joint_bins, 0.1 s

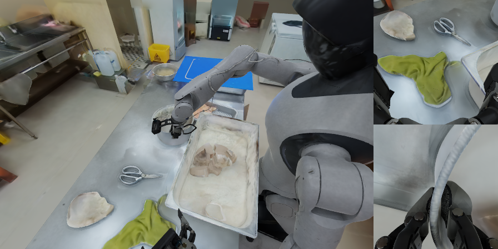R joints 20 -94 -32 -62 37 31 53, 510 45 94, 23 7 -97, 43 -90 4, 7. L joints 97 -72 -148 -117 14 -49 -71, 352 449 234, 89 -36 -29, -37 -93 2, 121. Camera 252 495 773, 25 -62 -75, -93 -38 0

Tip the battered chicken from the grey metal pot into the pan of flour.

128 128 128 128 128 128 128 0 128 128 128 128 128 128 128 255
